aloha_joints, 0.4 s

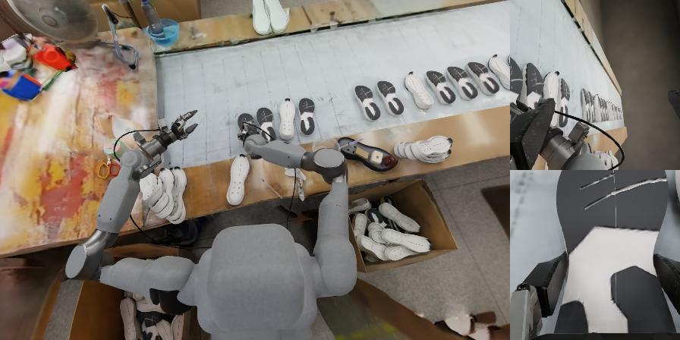R joints 18 75 -81 66 123 -10 41, 716 1 -27, 63 8 -77, 13 -99 0, 72. L joints 31 -24 -2 -99 -154 27 -13, 613 204 293, 68 -72 -16, 1 -21 98, 90. Camera 44 -2 1119, 37 -2 -93, -6 -100 0
[0.535, -0.427, -0.038, -1.731, -2.695, 0.474, -0.221, 0.90, 0.312, 1.310, -1.409, 1.158, 2.148, -0.175, 0.721, 0.71]

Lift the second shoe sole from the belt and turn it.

[0.535, -0.427, -0.038, -1.731, -2.695, 0.474, -0.221, 0.90, 0.422, 1.233, -1.355, 1.306, 2.222, -0.221, 0.801, 0.52]
